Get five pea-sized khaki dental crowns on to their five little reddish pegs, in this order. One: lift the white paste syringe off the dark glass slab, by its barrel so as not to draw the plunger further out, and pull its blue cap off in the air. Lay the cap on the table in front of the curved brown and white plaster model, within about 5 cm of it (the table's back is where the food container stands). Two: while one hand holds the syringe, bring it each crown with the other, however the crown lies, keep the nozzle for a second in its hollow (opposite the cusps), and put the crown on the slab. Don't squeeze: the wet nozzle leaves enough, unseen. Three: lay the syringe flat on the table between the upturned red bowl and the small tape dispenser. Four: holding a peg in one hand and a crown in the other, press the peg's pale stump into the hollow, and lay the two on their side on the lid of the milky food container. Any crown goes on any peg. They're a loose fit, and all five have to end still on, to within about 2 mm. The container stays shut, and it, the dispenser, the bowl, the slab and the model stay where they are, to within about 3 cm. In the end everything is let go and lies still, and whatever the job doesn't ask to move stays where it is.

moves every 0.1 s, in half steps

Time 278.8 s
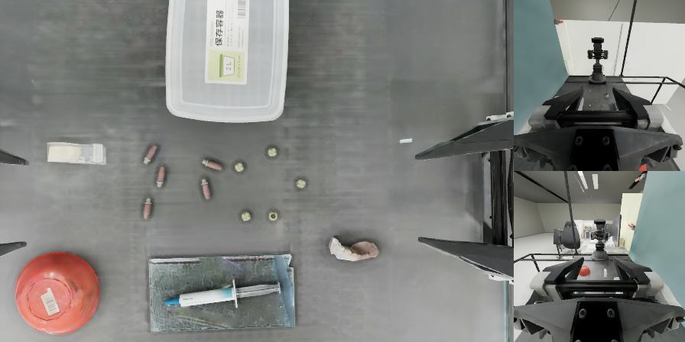C586 R544628245401488498498501600063 L459633242600498501501498400064

R502504499507500496500 L503500497506502504476
R503506501514502493500 L506500494513502506476
R504514501531502485500 L516496486528506514486
R506516498543502479500 L523488481541510520500
R508522499559498469467 L530484471556518527500
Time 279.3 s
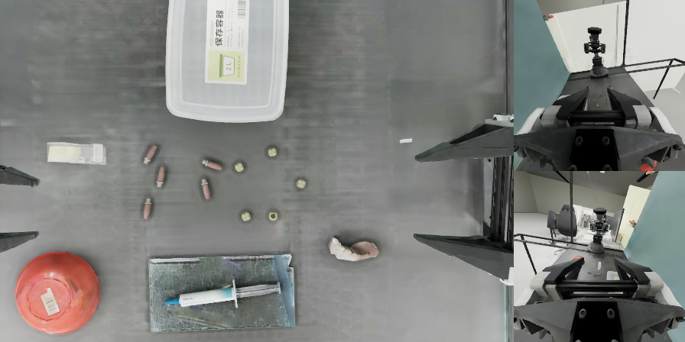C586 R545633245400501498498479598057 L462636240599510498497517402040

R508522499572496465467 L535486467566522532500
R511530496585486458480 L541484460577532535500
R514532493592476454500 L546486457583540539500
R516538490594464449500 L549484451584550541500
R516540492591458445500 L552484448586558542500
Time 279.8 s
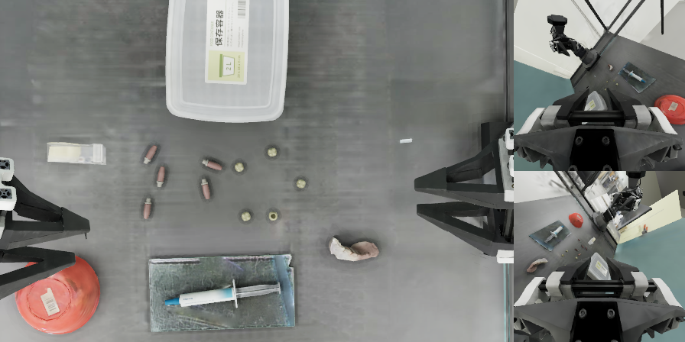C586 R548643243408539497466424556031 L471639232588547489456567440040

R517546494591448443500 L553482446586568542500
R518548496594438440500 L553482444585574543500
R516548492587424440500 L553486444580584542500
R518550492580416439500 L551486444576590542500
R518548492568412441500 L549514447567592542500
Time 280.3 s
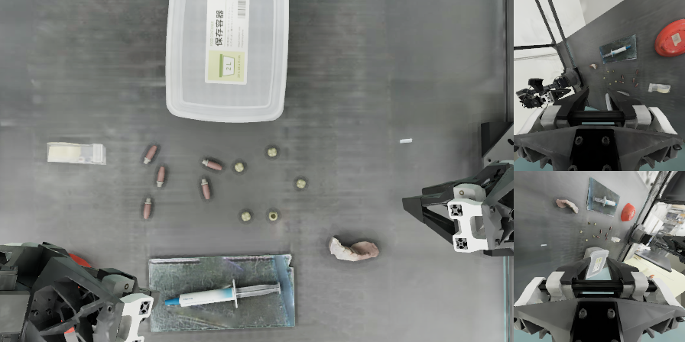C586 R552657242438579497426441467031 L482643222553583486422555530040

R518546492560408441500 L548538450559594541500
R516542492547408446500 L544574451547592539500
R516540492539408447500 L542596456539588539500
R514534493526418453500 L536614458529580535500
R513530494519424456500 L533624461524574532500
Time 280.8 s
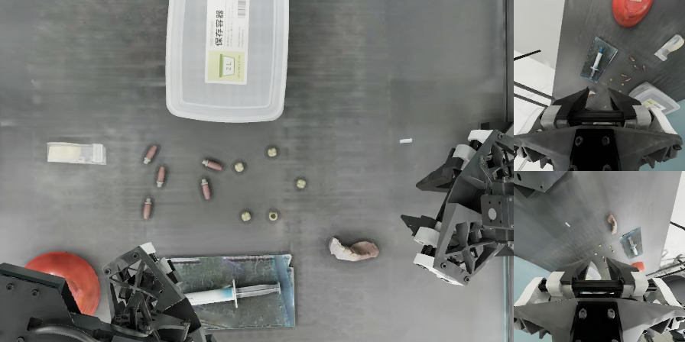C586 R557669241479598498459489409031 L491667214513599494456511589040

R511522494511436464500 L527624467515560526500
R509518495507446470500 L522622471510550522500
R504510494504464480500 L516602480506534511500
R502502495502478489500 L511584483501520504500
R501496496501490496500 L507550489499510498500
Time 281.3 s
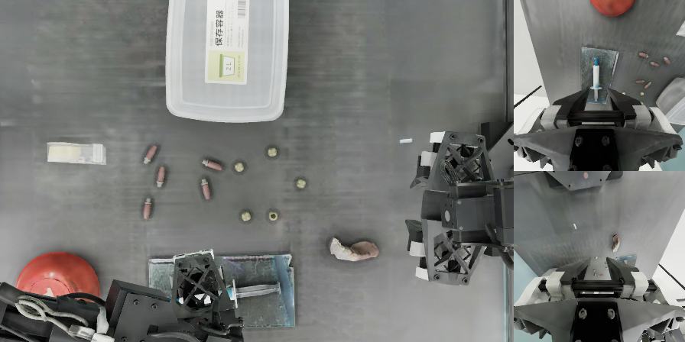C586 R559674241497600498488498401031 L496696211497600499484500599040

R499492496 L502528493
R499490496 L500500494
R499490498 L498486494
R499492498 L498478494
R499494498 L498476494
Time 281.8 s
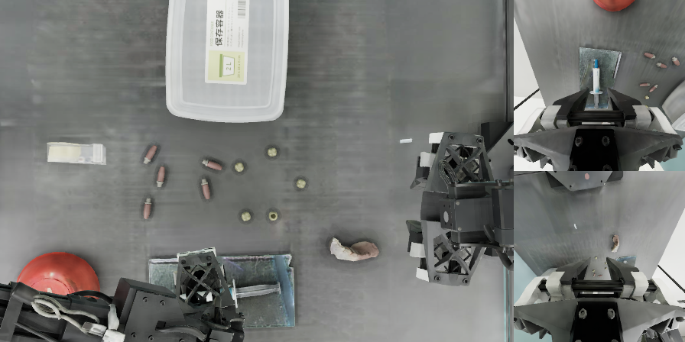C586 R559673241498600498489498401031 L496701211497600499485500599040

R499494498 L498476494
R500496500 L498476494
L499476496
L502480499
L500488500
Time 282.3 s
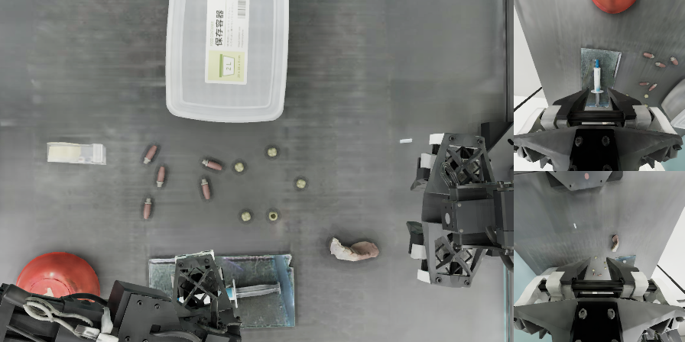C586 R559673241498600498490498401031 L496699210498600499486501599040

L501494502
hold
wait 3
L501510497
L503518497500502500500
L505540496500506500500
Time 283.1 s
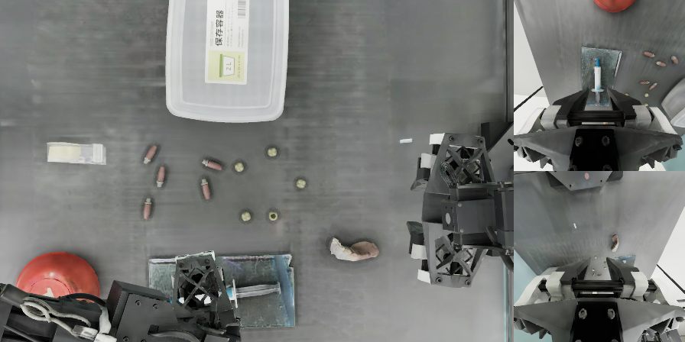C586 R559673241498600498490498401031 L496699210499600498487501599040

L502560495501506502500
L499578496501504504500
L497580497
L496570499
L493558498
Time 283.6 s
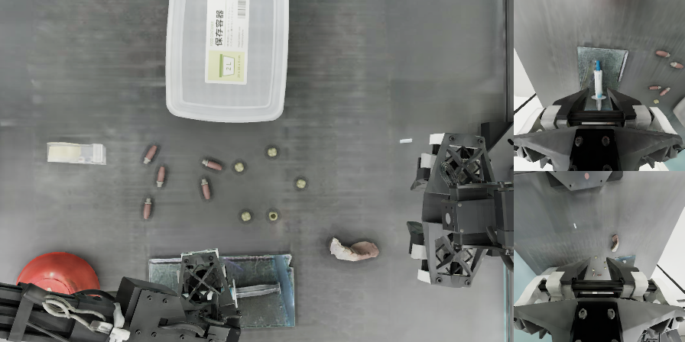C586 R559673241498600498490498401031 L497709209500600498488502599040

L493542498
L494530500
L494526500
L494524500
L494524500
L494522500
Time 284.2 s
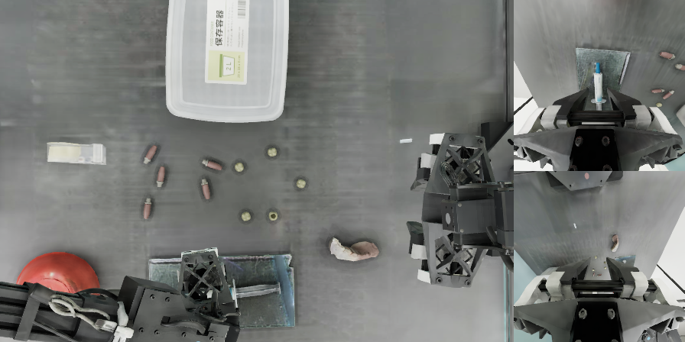C586 R559673241498600498490498401031 L497712209499600498488502599040

L496516499
L497510499
L500504500
hold
hold
hold
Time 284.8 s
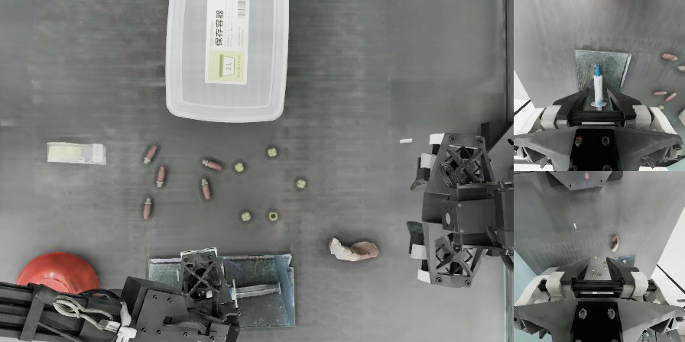C586 R559673241498600498490498401031 L496713209499600499489501599040

L500500500500500500460
L498502501500500500460
L498500501500500500475
L501500502500500500486
L500500500500500500486
L500500500500500500486
L500484500
L500472500
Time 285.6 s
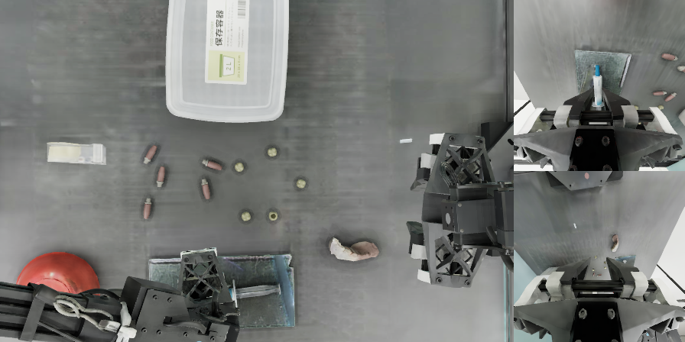C586 R559673241498600498490498401031 L496713209498600499489501599014

L500438500
L504408499
L512380498497496492490
L516366497496494489490
R488488496500498500500 L515374499493478481490
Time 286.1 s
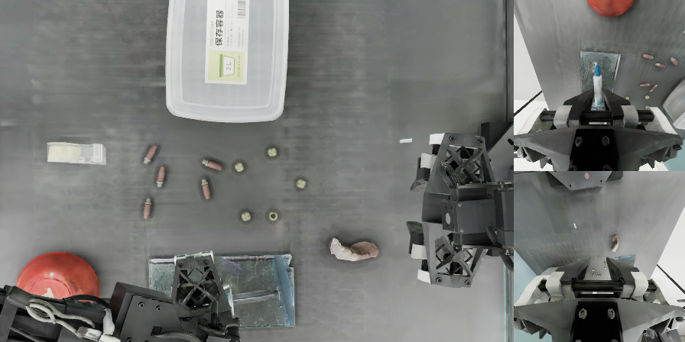C586 R559672241498600498490498401031 L495698210497600499486500599014

R477478493 L513384502490464476490
R440458478500492500500 L513412506484446465490
R409444468500490500500 L507440508478432461490
R376454454500488500500 L507464514468418456490
R355472448500488500500 L508474518461412454490
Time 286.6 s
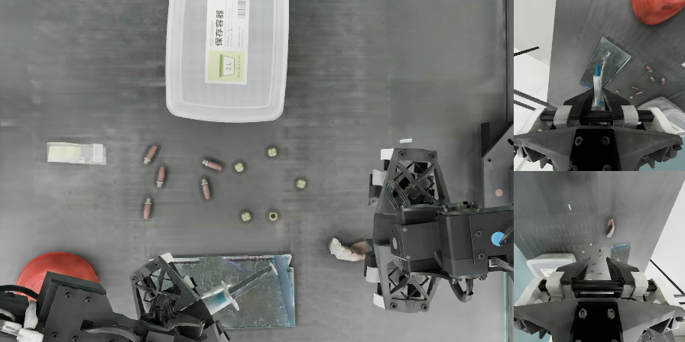C586 R541664236498600498495498400031 L495687210524597491444522580014

R343488442500488500500 L512478521447404451490
R336492442500490500500 L510480522436400450490
R345496443500490500500 L510480522424402450490
R352492445499492503500 L510478522415404449490
R380490452499494503500 L509478526403410453490
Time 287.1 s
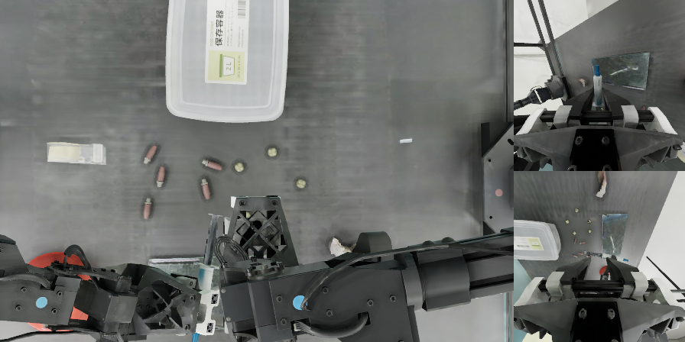C586 R507665225499600498501498400031 L496686212566572480426567498014

R402488462499494503500 L508478525397420453490
R442490473 L508476525393434454490
R471492483 L507478525394442456490
R490490489 L506488523398456461490
R497490492 L503494522401466464490
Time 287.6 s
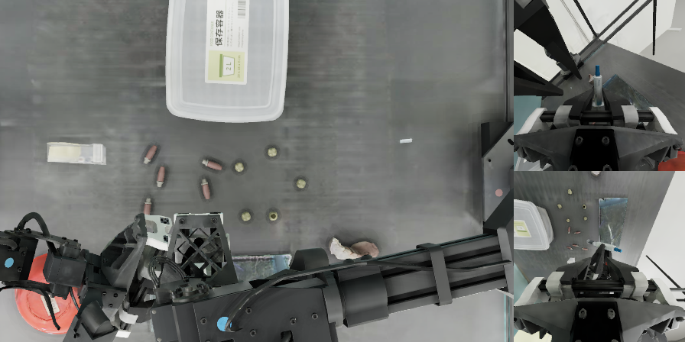C586 R496666221500600499502499400031 L498682215593529478466546418014

R499488492 L503494520413476469490
R500486494 L501494521423482472490
R501486491 L500498517440490478490
R502486493 L499498515454494484490
R502486493 L500502513474496492490
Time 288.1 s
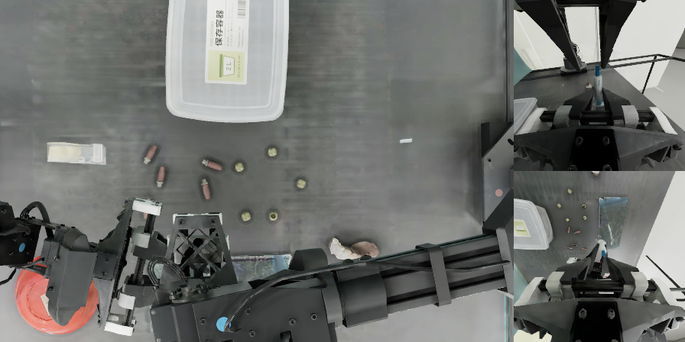C586 R496667221500600499503499400031 L498680217598502480480505402015

R502486493 L501502508488498496490
R501486496 L500504506
R501486497 L502504506
R500488500 L503504508
R500488500 L502502506
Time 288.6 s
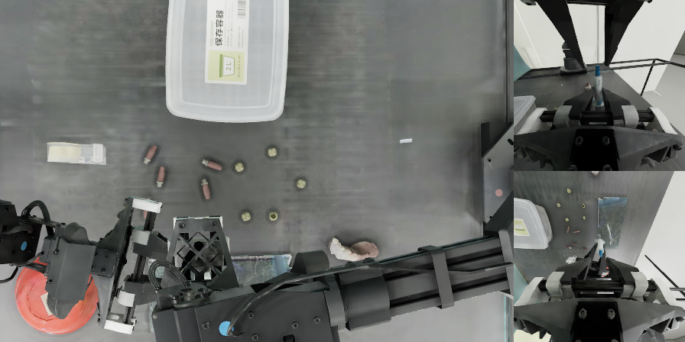C586 R496666220499600498503498400031 L498680218598500480481502402015

R500492500 L502502506
R502496499
hold
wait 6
R502508499
R503514497
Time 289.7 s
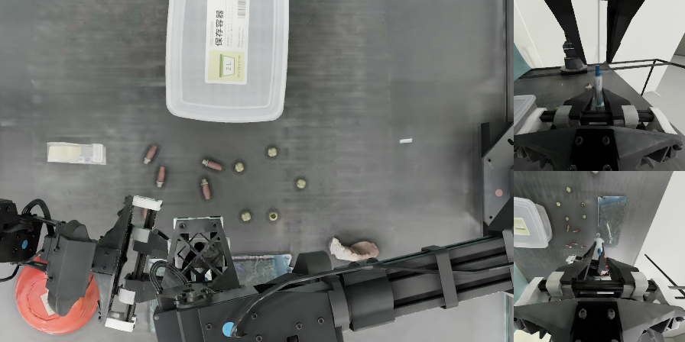C586 R496665220498600498504498400031 L498680218598500481481501402015

R505524496
R507532496
R506530498
R504526499
R504516501
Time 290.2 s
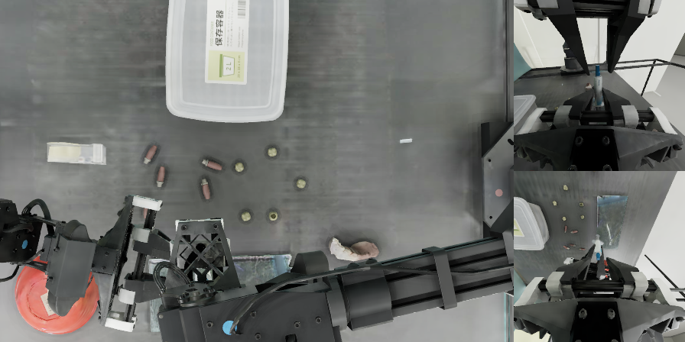C586 R496670220498600498504498400031 L498680218598500481481501402015

R504512501
R504506501
R503504503
R504504501
R504506501
R504504501
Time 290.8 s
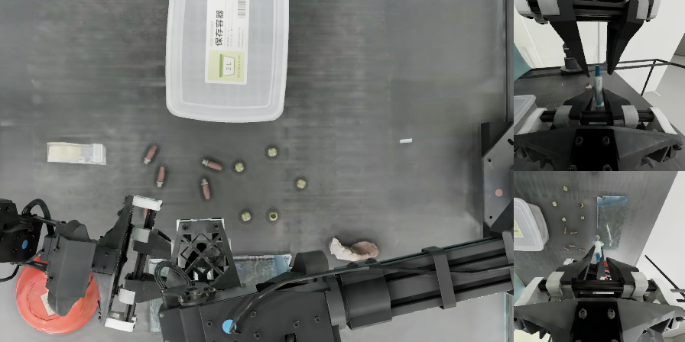C586 R497671220498600498504498400031 L498680218598500481481501402015

hold
hold
hold
hold
R498500501500500500469
R500500500500500500469
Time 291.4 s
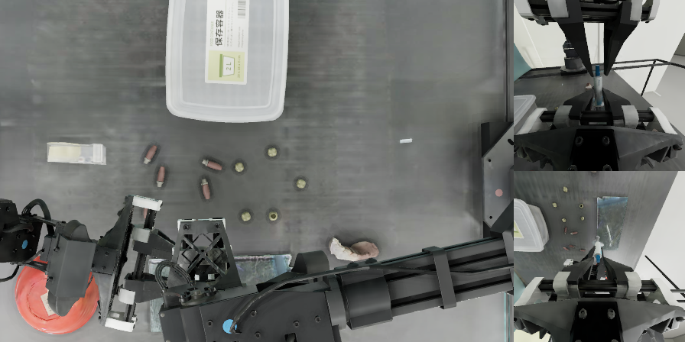C586 R497671220499600498504498400012 L498680218598500481481501402015

R500500500500500500483
R498500501500500500494
R498500501500500500493
R500500500500500500493
R496490501501500502493
R493478498499500504493
R494468500
R493462498
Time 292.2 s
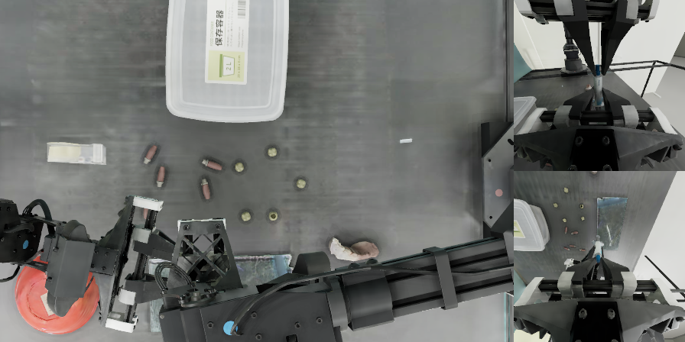C586 R497669220499600498504498400007 L498679218598498481481501402015

R492462501 L498504501
R492464501 L498508501
R516478499501512502493 L498504501
R539490497501526502494
R585504490501548502494 L497502503
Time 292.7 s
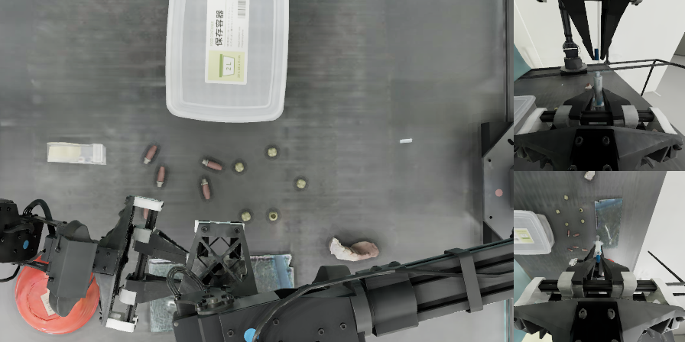C586 R502664219497600498491498400007 L498680218598500481481501402015

R619520484501564502493
R650554480500576500493
R666584479500580500493
R666618483501576497493
R660636485501570497494
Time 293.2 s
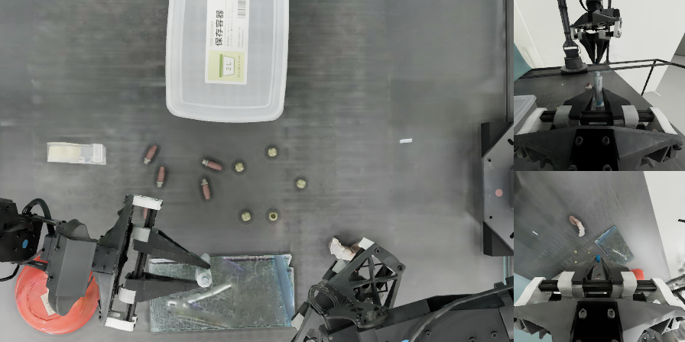C586 R534678214495600499435497425007 L498680218598500481481501402015

R630648489501554497494
R600652491501538497493
R559640499501520497493
R530632502501508496494
R513606506502502495494
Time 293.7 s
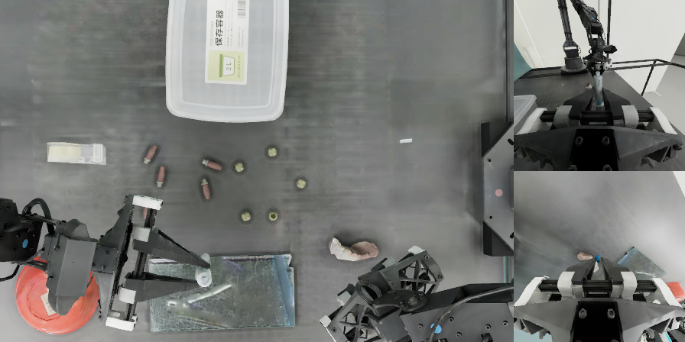C586 R549705212494600499419495441007 L498680218598500481481501402015

R511584507502502493493
R511552507502502493493
R509534508502502495493
R509524508502502495493
R511522507504500492494
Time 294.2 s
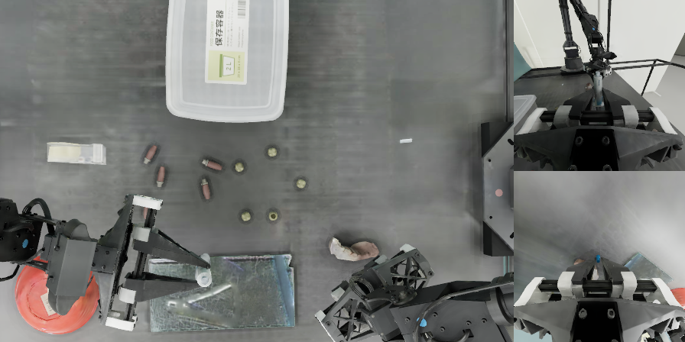C586 R548710212494600499419494442007 L498680218598500481481501402015

R511522509504500492493
R511520509504500492493
R506514506
R506510504
R501504504
